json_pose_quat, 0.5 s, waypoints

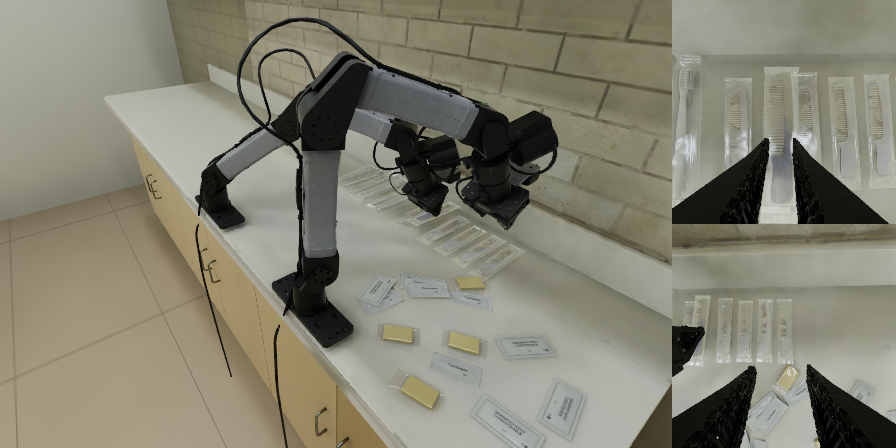R 366 -365 151, 51 5 -86, 1 -100 -5, 55. L 426 -166 48, 49 -5 -87, -5 -100 3, 27. Camera -274 -681 562, 50 66 -56, 80 -60 0
{"right": {"position": [0.366, -0.365, 0.151], "rotation": [0.027, -0.964, 0.004, -0.265], "gripper": 0.055}, "left": {"position": [0.426, -0.166, 0.048], "rotation": [0.020, 0.967, -0.020, 0.255], "gripper": 0.027}}

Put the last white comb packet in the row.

{"right": {"position": [0.367, -0.378, 0.156], "rotation": [0.001, -0.965, -0.001, -0.262], "gripper": 0.056}, "left": {"position": [0.428, -0.158, 0.022], "rotation": [-0.004, 0.968, -0.004, 0.252], "gripper": 0.022}}
